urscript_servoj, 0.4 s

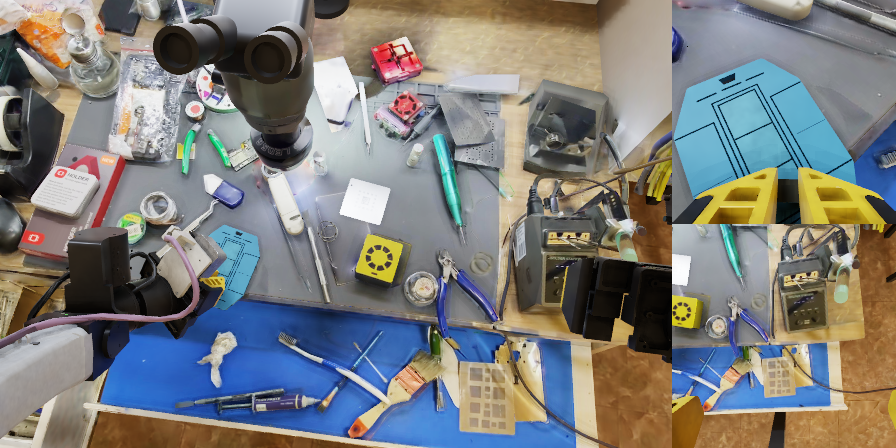R joints -13 77 98 -83 -6 -12, 275 -278 313, 46 -1 -89, -1 -100 0, 94. L joints 6 91 29 7 34 35, 318 169 25, 52 -51 -69, -66 -75 5, 10. Camera 128 -30 761, 37 5 -93, 12 -99 0
servoj([-0.2355, 1.3521, 1.7039, -1.4522, -0.1073, -0.2094]) # right
rq_move(0) # right
servoj([0.1005, 1.5942, 0.5013, 0.1185, 0.5929, 0.6152]) # left
rq_move(227) # left

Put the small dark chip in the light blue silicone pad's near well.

servoj([0.1341, 1.5953, 0.4683, 0.1849, 0.6543, 0.6677]) # left
rq_move(240) # left
